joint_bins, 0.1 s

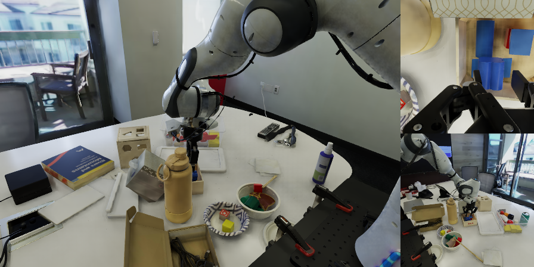R joints 22 55 -23 -96 41 135 95, 629 37 96, -10 15 -98, 86 -48 -16, 43. Camera 31 519 634, 67 -59 -46, -65 -76 3

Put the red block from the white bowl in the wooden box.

126 122 127 121 125 127 114 123
